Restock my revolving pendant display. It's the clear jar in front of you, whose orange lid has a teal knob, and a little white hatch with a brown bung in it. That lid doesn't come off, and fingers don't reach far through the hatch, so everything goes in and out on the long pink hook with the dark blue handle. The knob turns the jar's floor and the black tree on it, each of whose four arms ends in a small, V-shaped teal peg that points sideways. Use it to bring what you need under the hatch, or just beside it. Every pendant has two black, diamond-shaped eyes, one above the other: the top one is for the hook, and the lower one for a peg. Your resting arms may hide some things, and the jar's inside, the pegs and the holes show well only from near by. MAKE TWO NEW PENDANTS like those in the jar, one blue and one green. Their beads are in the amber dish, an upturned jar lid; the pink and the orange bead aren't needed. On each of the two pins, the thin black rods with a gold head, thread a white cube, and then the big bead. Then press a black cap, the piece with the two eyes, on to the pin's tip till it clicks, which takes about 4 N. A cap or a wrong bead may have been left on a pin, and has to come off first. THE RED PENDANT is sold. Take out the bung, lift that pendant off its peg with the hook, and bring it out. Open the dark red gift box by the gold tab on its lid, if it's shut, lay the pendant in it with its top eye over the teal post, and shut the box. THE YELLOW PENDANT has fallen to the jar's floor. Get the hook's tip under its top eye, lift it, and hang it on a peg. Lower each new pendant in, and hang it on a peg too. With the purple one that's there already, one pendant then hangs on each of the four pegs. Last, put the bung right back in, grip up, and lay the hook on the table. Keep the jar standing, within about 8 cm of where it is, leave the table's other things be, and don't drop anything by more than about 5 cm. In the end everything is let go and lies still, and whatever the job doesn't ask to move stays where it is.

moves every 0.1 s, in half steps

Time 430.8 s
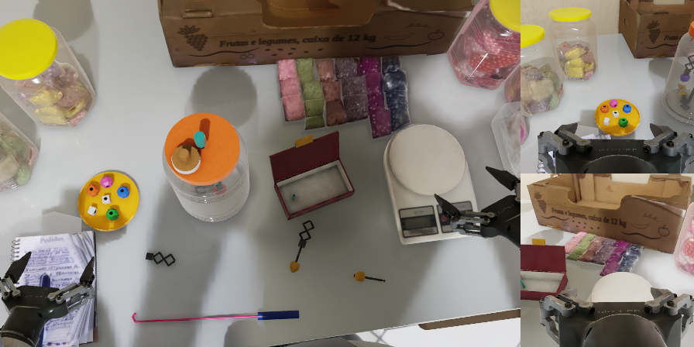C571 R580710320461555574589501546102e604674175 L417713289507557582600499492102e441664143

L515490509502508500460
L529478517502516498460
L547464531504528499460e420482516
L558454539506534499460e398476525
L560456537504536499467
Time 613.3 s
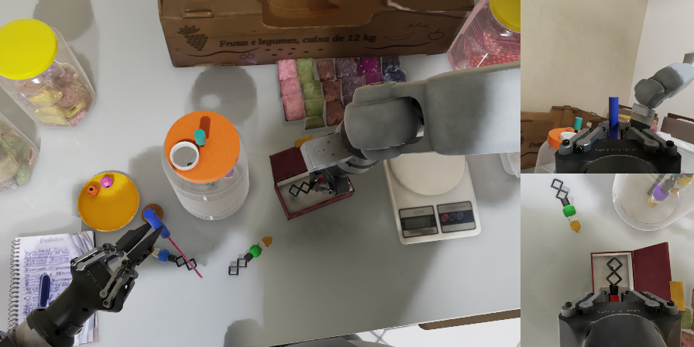C571 R520732323479598502468491594013e612610311 L462673291569488571569481430014e384621173

R504518503
R502516500e476480510
R502516498e470470511 Le524538466
R506512503503498496490 Le530548457
R504512501
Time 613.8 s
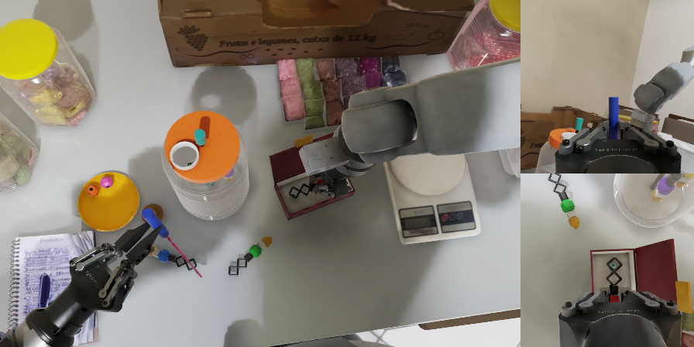C571 R521736323479598503468491594013e607607313 L462673291569488572569481430014e388626167

R502512500
R504510501e477478506 Le521532475
R502506500e479474504 Le521532475
R504500503
hold
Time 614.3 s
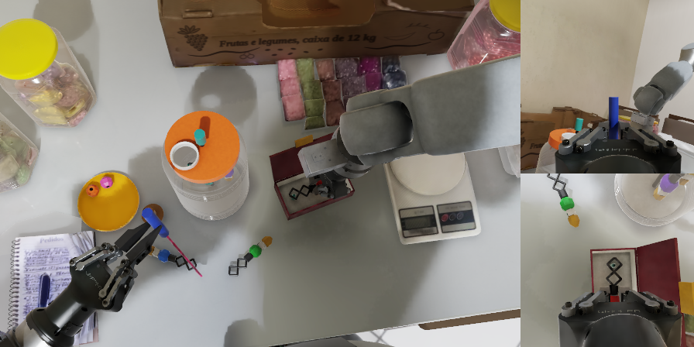C571 R521737323480598503468491594013e604605314 L462673291569488571569481430014e390629165

hold
hold
hold
hold
hold
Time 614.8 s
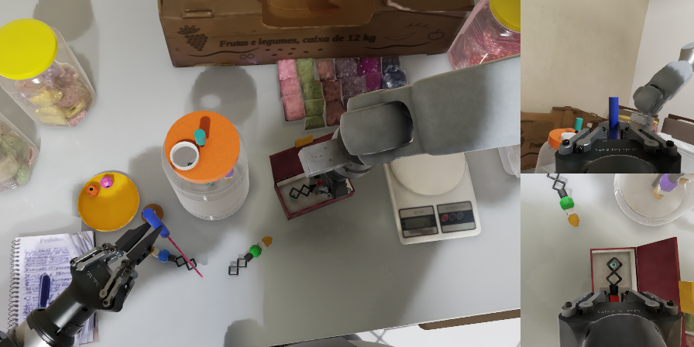C571 R521737323480598503468491594013e604605314 L462673291569488571569481430014e391629164

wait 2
R500506500
R500512502500502502490
R502520500e479490506
R504526503e470486509
R505524505
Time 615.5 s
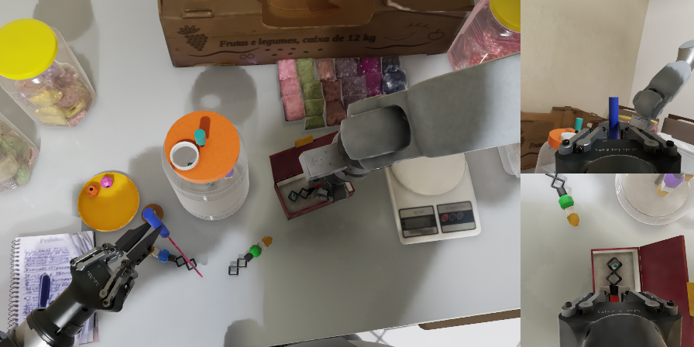C571 R521741323479598503468491594013e601604315 L462673291569488571569481430014e391630164

R503522505
R502514500500500500514e483496505
R502506502500500500511e485490503
R503502505500500500508
R501502504
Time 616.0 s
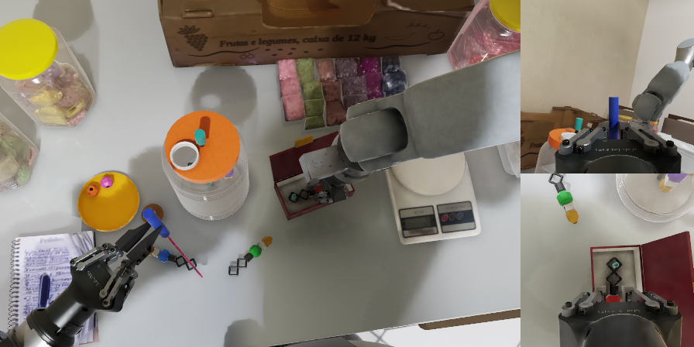C571 R521743323478598502468491594022e599603316 L462673291569488571569481430014e391630164

hold
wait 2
R504484501
R508470499
R510448500
R513434496e507432475
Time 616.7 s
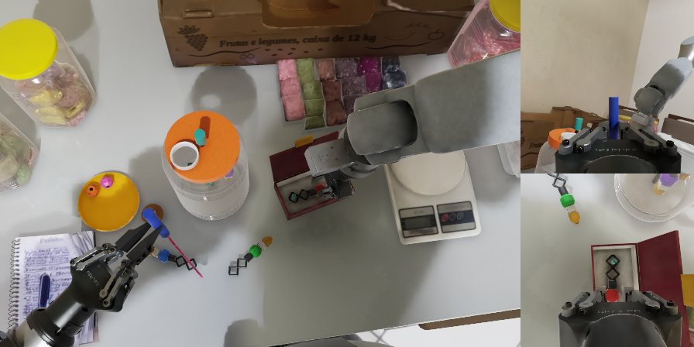C571 R523736323478598502469491595022e601599314 L462673291569488571569481430014e391630164

R506456499e497448483
R504486501
R503500494
R499500496
hold
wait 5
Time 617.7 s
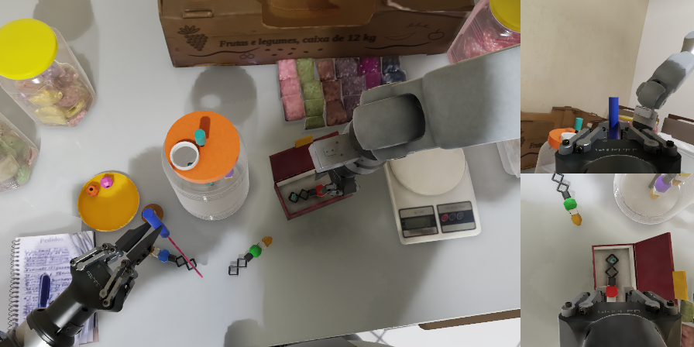C571 R523732323479598502469491595022e601592311 L462673291569488571569481430014e391630164

R496478501508500499484 L500508502
R491454505518498501484 L499518504
R484436509524496502490 L497526506
R486430512528498501500e484436473 L495530507e509540497
R486446508522498500500e469436478 L495524505e519548485
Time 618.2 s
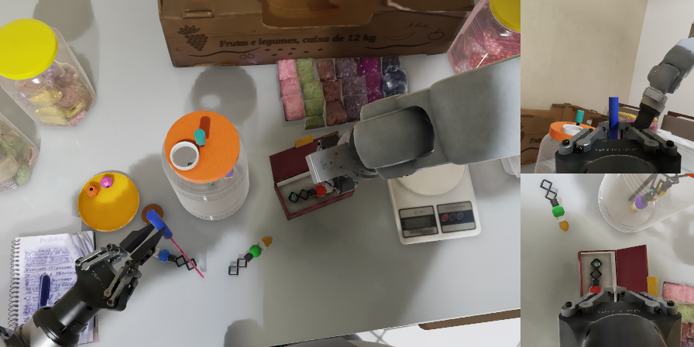C571 R520720326477595520468473591003e600584308 L462678292569488571569481430014e390634165

R493464525525498494500 L490516508
R493470552532502489500 L490514510
R481478560526502492500e436474507 L488510512e509528497
R475490563517500495500e428474507 L488502512e514532490
R489494553513502494500 L488500510
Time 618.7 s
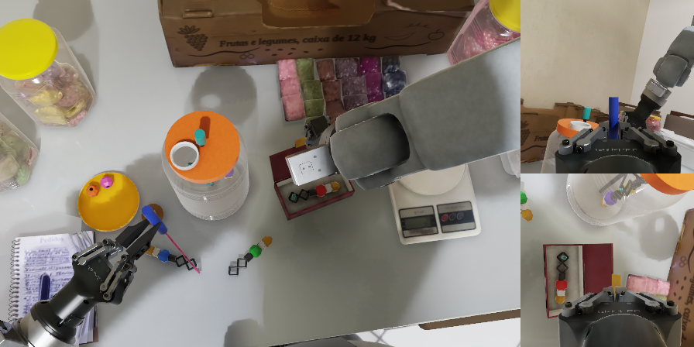C571 R517714338483590540467457584003e587577308 L460680295569488571569481430014e393640164

R490510543 L493494507
R487526540e448498509 L493490505
R494526523e446490505 L495482503e513510486
R508518503 L500476502e517508483
R517504473504500501500 L514462488509500508490
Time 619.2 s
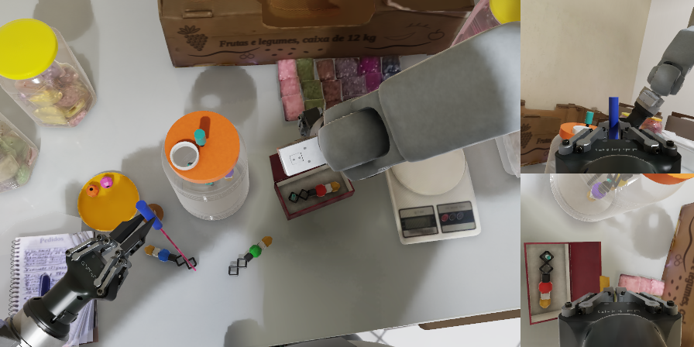C571 R515718343484589542467455583003e579577310 L459677295569489571569482430014e396641161

R521496449504500503500 L531454473516502515490
R528500436502500500500e492480488 L541452465519500518490
R527506438504500501500e477482492 L543450461521500520490
R527514442 L511452484512500510490
R527524440502498500500 L476454508
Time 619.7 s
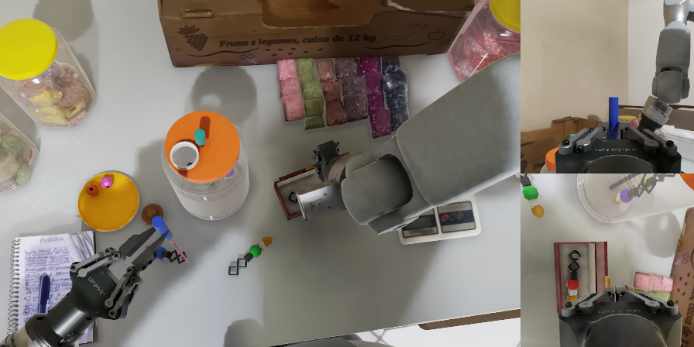C571 R520719329481586547468450580003e578576309 L465666289571488570570500429014e404638152

R524534445504500501500 L465458514
R524542445502500500500e470544529 L468458511
R518550456502500500500e462554532 L465452512
R516556466504500501500 L463448514
R510558475 L467442516
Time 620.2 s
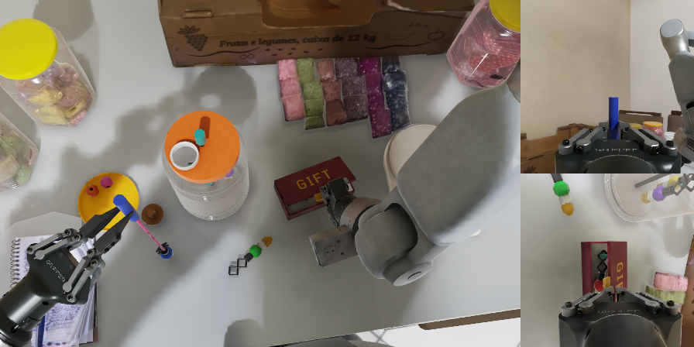C571 R524730320480584551470446578003e573589317 L456653292571488570570500429014e403636152

R509554483502500500500 L473438517
R503532496 L486458510e488484508
R503524496 L501454508502508502490e474482520
R499518504 L504438513500514500490
R501514504502500500500 L500446512500512500490
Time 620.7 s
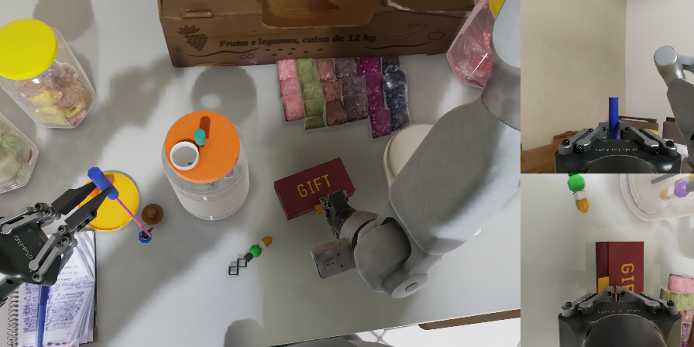C571 R525737318479583552470444577003e570599320 L453639295575489566566500425014e399634156

R501508504 L504448511502512502490
R502506502 L510438512502514502490
R502506502500500500505 L512436512502512500490
R502482502500500500505 L516426515502514500490e459482548
R502460502500502500505 L524412516502520500490e448476564
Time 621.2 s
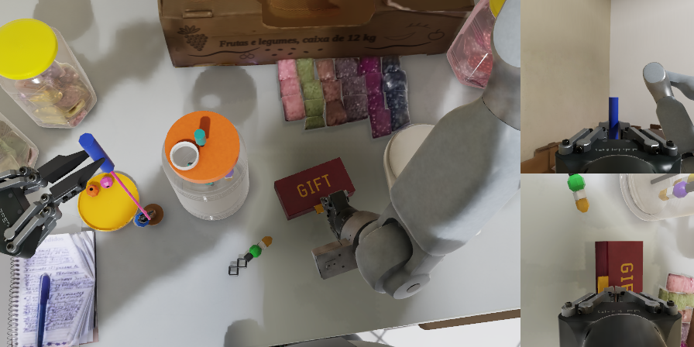C571 R525735318479583552470444577002e571598320 L457622298583488555556500417014e391633165

R492454501499504508540 L525418519502520502490
R484466497495506517540 L519430520500516502490
R486476498493508517540 L515442517502512500490
R488484498493510517537 L516444523502512500490
R480488497492510521526 L519440530500514500490
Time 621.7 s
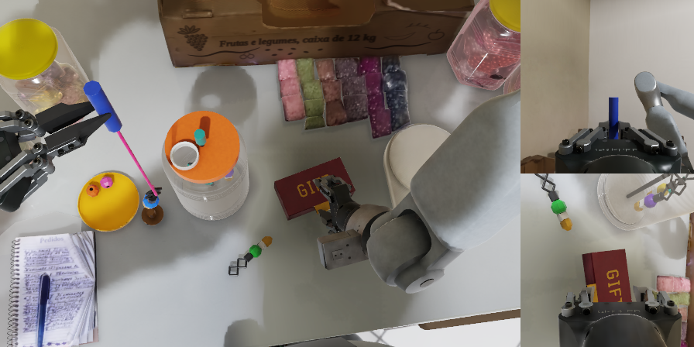C571 R521728317471582549483445582061e580592317 L463606303590489543543499410014e380630183

R485492495493508517513 L514452525502510500490
R485494495493510519500 L511458532502516500490
R479492494489512527500 L514454545500528500490
R489498494491508517500e548518494 L508466536502518500490
R491496496491510517500e550522495 L501476541502518498490
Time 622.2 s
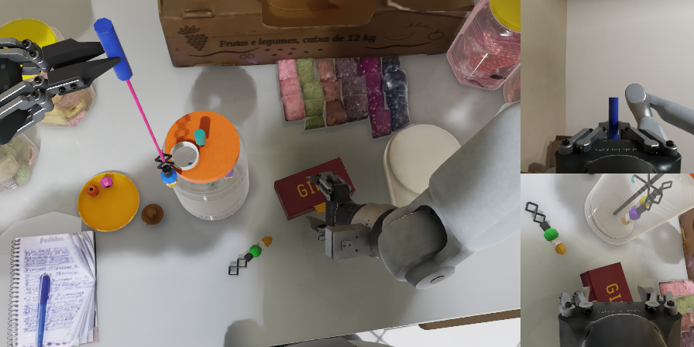C571 R517726316461580546498449586069e590594316 L466597310595489528529500404014e374625203

R477492494489512527500 L508474544500532498490
R475492493489514530500 L507482550498522500490
R477494492487514530500 L498488548
R479494494487514528500 L499494528
R480494497489516528500 L503498517e501508518
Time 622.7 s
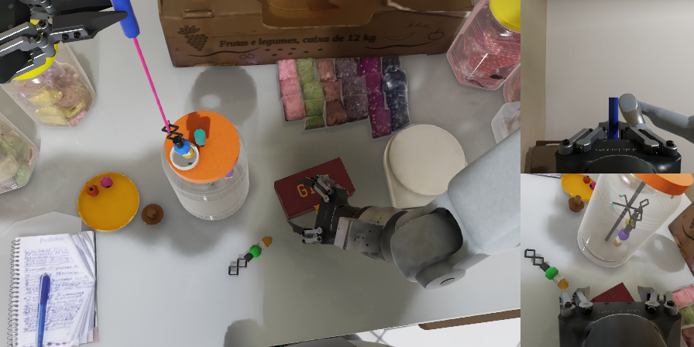C571 R510723314444571543522462590069e603603314 L468594319598489514514500401014e373620222

R476494496489516530500e553554487 L500500510e501510508
R476494496487514530500e551556485 L501498506
R476494496487514530500 L502498502
R476492498489516528500
R478496496489514527500
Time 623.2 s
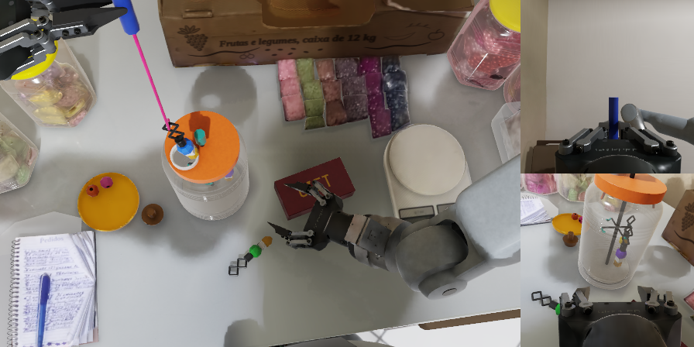C571 R503721312432559544542482589069e613615311 L468594320598489514514500401014e373621223

R482496497490510523500e526546488
R488498500493510517500e522540488
R493498503496506509500
R494500499497504508500
R491496503496506511500
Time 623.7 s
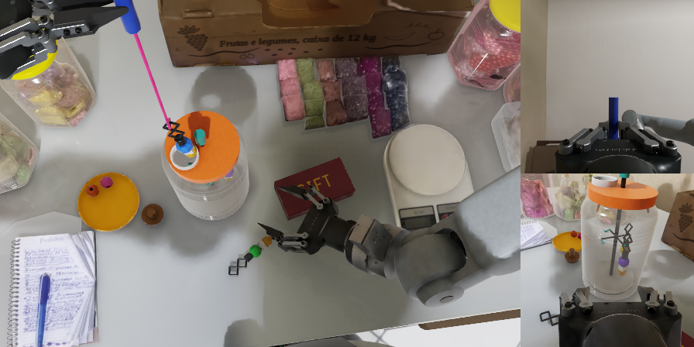C571 R499719311427552545549493587069e616622310 L468594320598489514514500401014e373621223

R490498500496506513500
R490498500496506513500
R494500501496506511500
R497500504497504506500
R501502504
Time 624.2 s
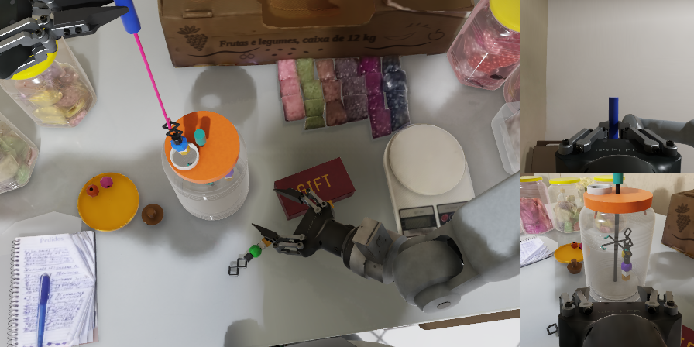C571 R497719310425547546552500585069e617627309 L468594320598489514514500401014e373621223

R501500504
R501500504
R501500504
hold
hold
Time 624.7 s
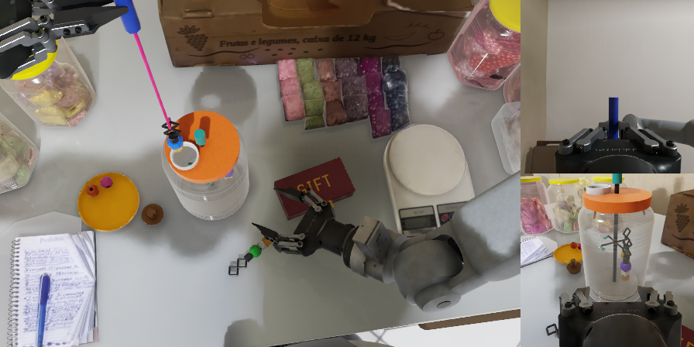C571 R498719310425547546553500585069e617627309 L468594320598489514514500401014e373621223

hold
hold
hold
hold
hold
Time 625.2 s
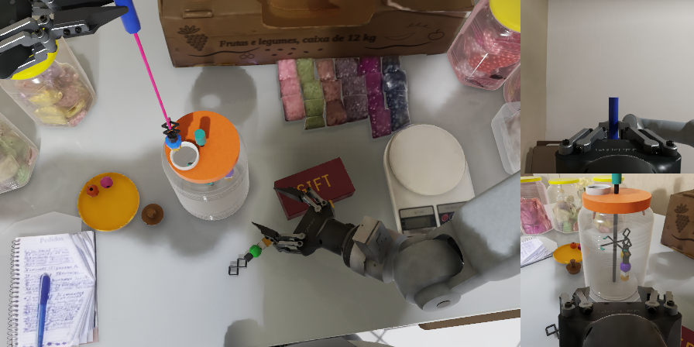C571 R498719310425547546553500585069e617627309 L468594320598489514514500401014e373621223

hold
hold
hold
hold
hold
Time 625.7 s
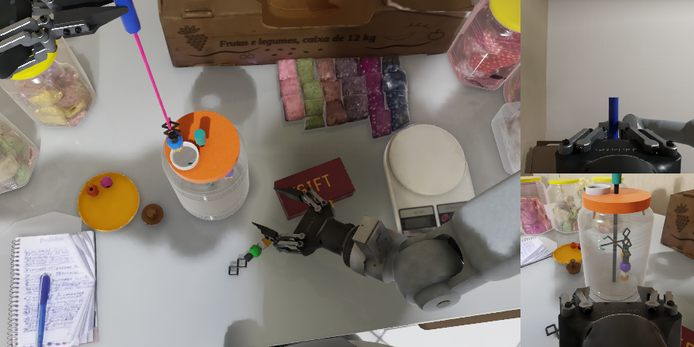C571 R498719310425547546553500585069e617627309 L468594320598489514514500401014e373621223

hold
hold
hold
hold
hold
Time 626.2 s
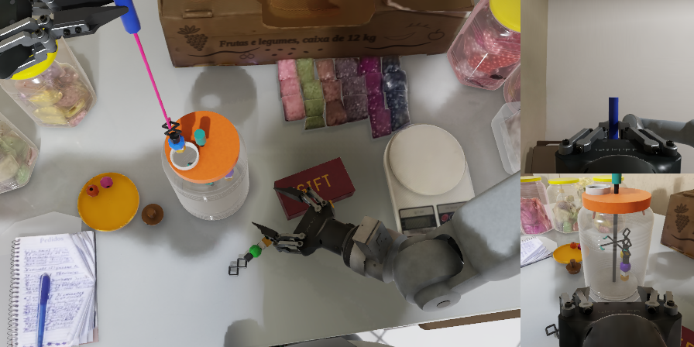C571 R498719310425547546553500585069e617627309 L468594320598489514514500401014e373621223

hold
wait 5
L500504500
L500508500
L500514500
L500520500500500498490
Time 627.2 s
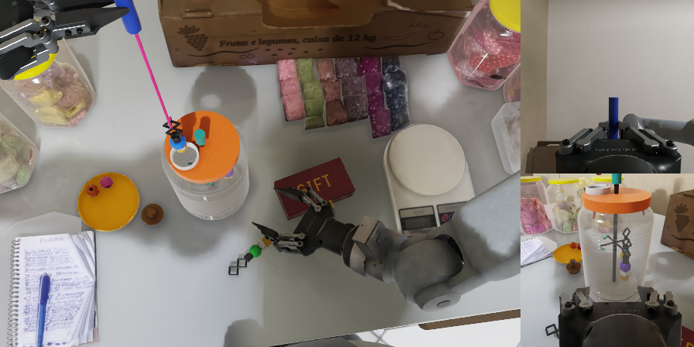C571 R498719310425547546553500585069e617627309 L468595320598488514515501401014e373621223

L500526498
L499528496
L499542496
L501558496
L501566496
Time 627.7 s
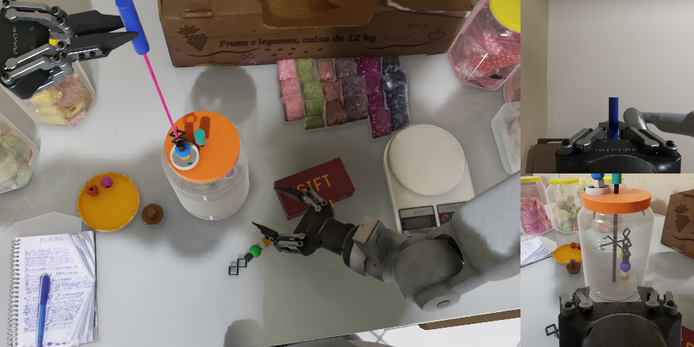C571 R498719310425547546553500585069e617627309 L468605320598488514515501401014e373622222

L501564496
L501566496
L499568496
L499570494
L499574494
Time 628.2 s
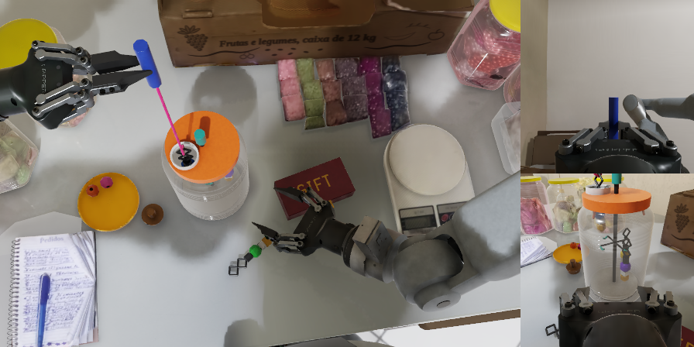C571 R498719310425547546553500585069e617627309 L468622320598488514515501401014e373624221

L499548494e499514494
L498544500496500501490e500516498
L497546504496500499490
L497540504
L498534500
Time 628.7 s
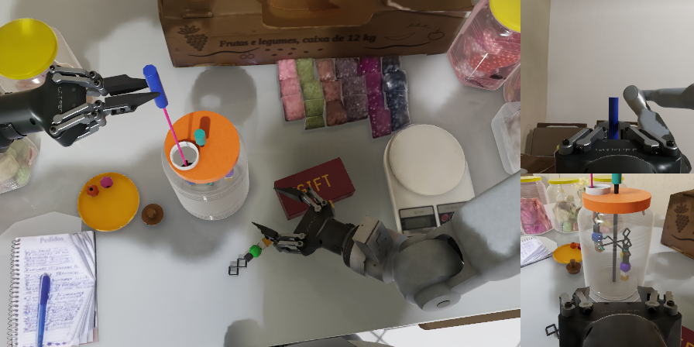C571 R498719310425547546553500585069e617627309 L468632320598488515515499401014e373627222

L498534498
L501538496
L501528496
L498522498502500502490
L498518500
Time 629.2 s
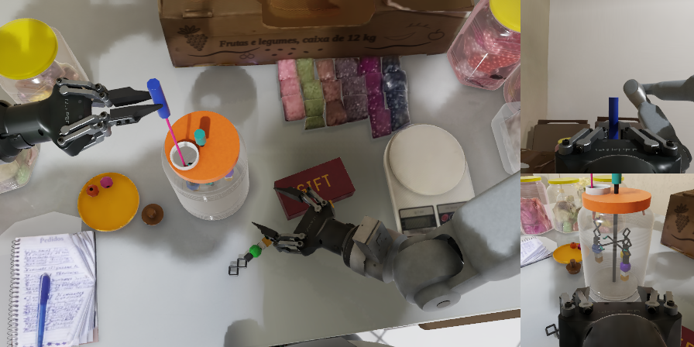C571 R498719310425547546553500585069e617627309 L468639320598488515515500401014e373627223

L498516500
L498516498
L498516498
L498516498
L498514498502500500490
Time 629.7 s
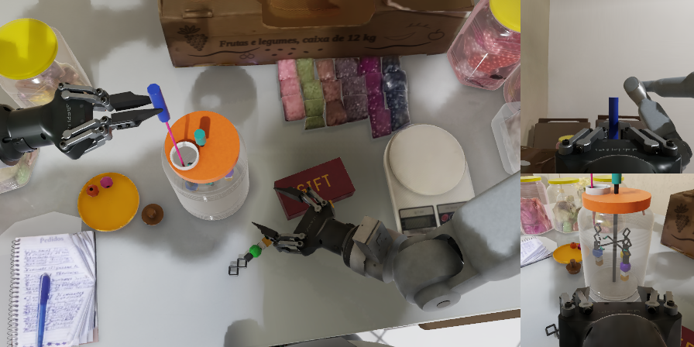C571 R498719310425547546553500585069e617627309 L467642320598488515515500401014e373628223

L500510498
L500506498
hold
hold
hold
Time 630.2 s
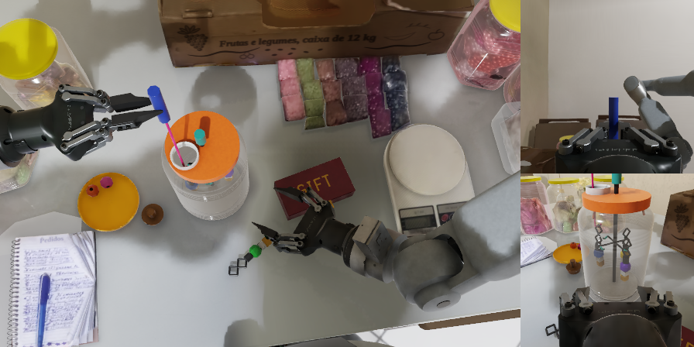C571 R498719310425547546553500585069e617627309 L467643320598488515515501401014e373628223

hold
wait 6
L499500504
L500500510
L499500516
L499500518
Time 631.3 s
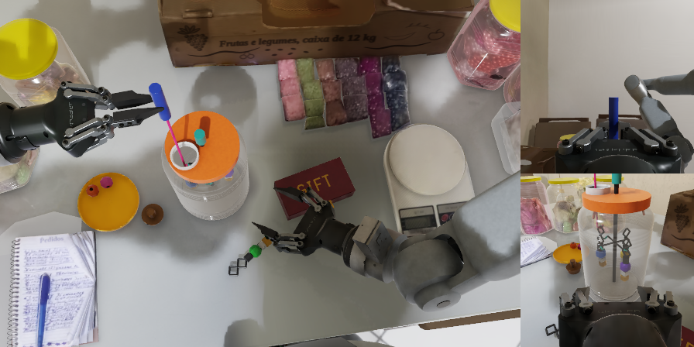C571 R498719310425547546553500585069e617627309 L467644322598488515515501401014e373628225

L497502516
L498504512
L499512506
L500518502
L501516496
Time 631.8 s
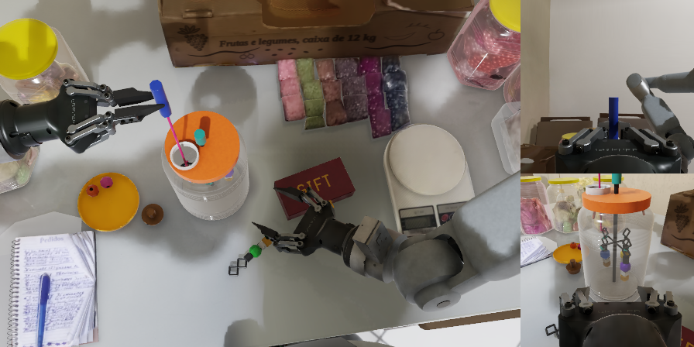C571 R498719310425547546553500585069e617627309 L467646323598488515515501401014e373629227

L501512492
L502506486
L503500480
L505478485
L506458491
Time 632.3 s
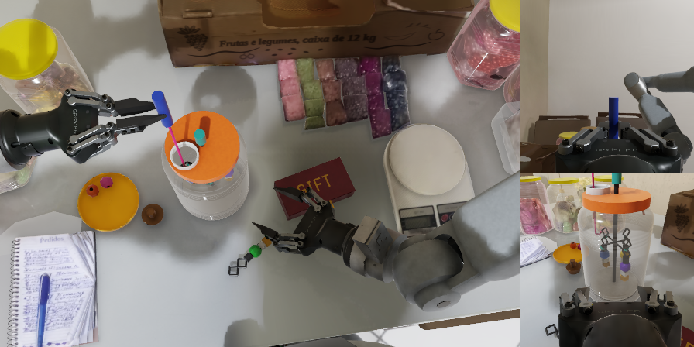C571 R498719310425547546553500585069e617627309 L468647320598488515515500401014e373629225

L505442497
L505438497
L504462499
L502484498
hold
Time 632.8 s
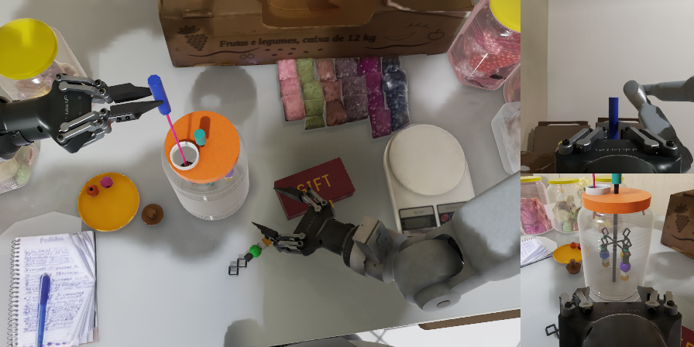C571 R498719310425547546553500585069e617626309 L468637320598488515515501401014e373627222

hold
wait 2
R499482506501492496461 L500476500
R498464514501484494461 L500454500
R497434526503476492472 L500424500
R499420530504470491490 L500406500
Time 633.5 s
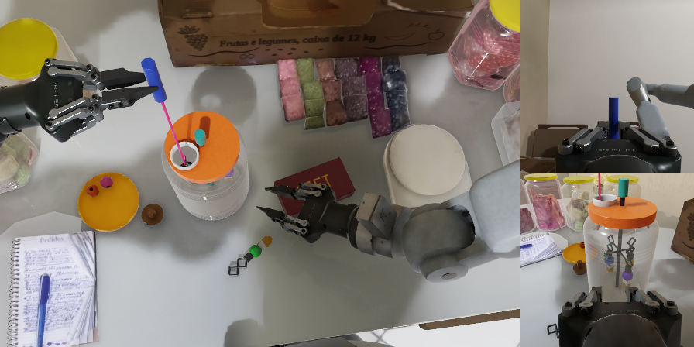C571 R497711313422552534539499592032e621613305 L468626320598488515515500401014e373626221

R497414538506470491500e547410441 L502428488500502500490
R500422536504474491500e540434444 L506462477498502500490
R498438534505482495500 L506486479
R497444530505482495500 L512510468494502499490
R500446524501480492500 L514536454490504498490
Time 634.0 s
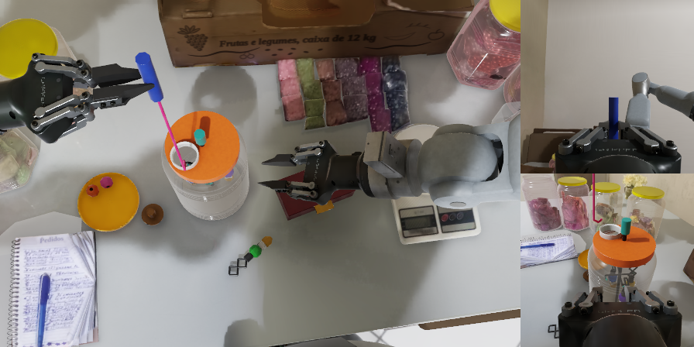C571 R497695318420557517517496598031e628597295 L470620314598488514514497401014e372625216

R496440532505480493500 L518550446490504498490
R495448530505480495500e500476488 L519552451492504499490
R495454526503480494500e497484493 L518558454492504499490
R495456528503480494500 L518560456492504499490
R496468522503488494500 L513540470494502499490
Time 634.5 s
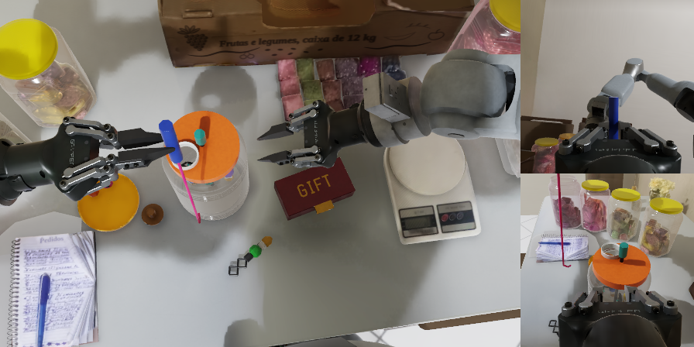C571 R496683323421562503499494600031e626590292 L474633303598488512511490401014e373624209

R494470521503486494500 L515542474494502499490
R491466515501476494500 L517556475494502499490
R490466525505480495500 L514556476494502499490
R490472523505480495500 L514554478
R487474516501476492500e468492523 L518562479496502499490
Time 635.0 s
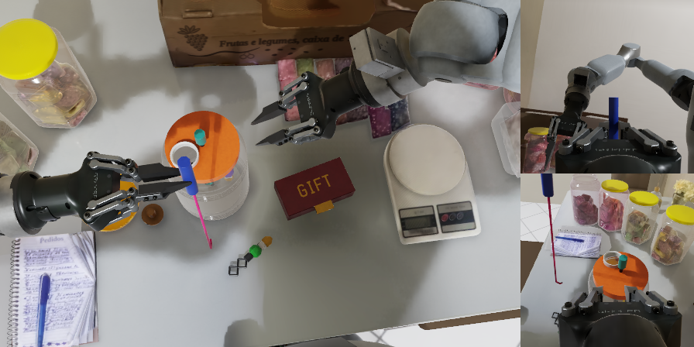C571 R494677325425565490482494598031e620584295 L477645298599488512510487401014e373624208

R486476520503480492500e467494525 L518562481494502499490
R483482517503480494500 L517562483494502499490
R481488513501476494500 L517566483
R481490515501476494500 L517568485496502499490
R481496515503478494500 L517568487494502499490
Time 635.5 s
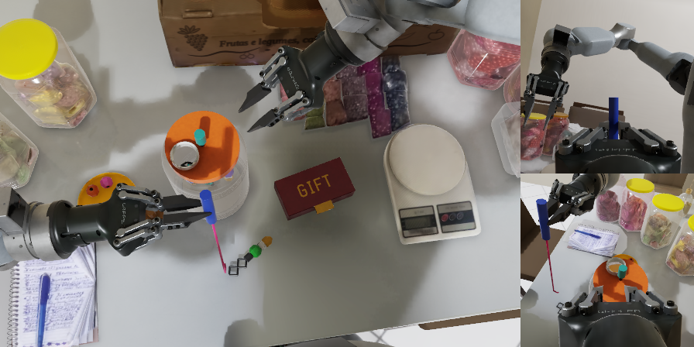C571 R490672328434570474459495591031e608582302 L482662293599487511508483402014e373627213

R478500510503478496500 L517572487e500532522
R478502508501478496500 L515568484496502499490e503536519
R486504508501486496500 L509538494
R479510506503482496500e458518529 L502512502
R471516503501470494500e436528539
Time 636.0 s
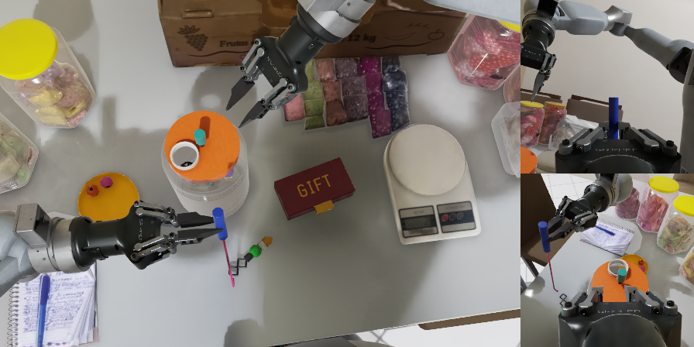C571 R486673329443573463442496581031e597584309 L484673290599487510507481402014e373632217

R463516504501468494500
R466514508501474494500
R474512508501478496500
R484510507502488498500
R487508506502492498500
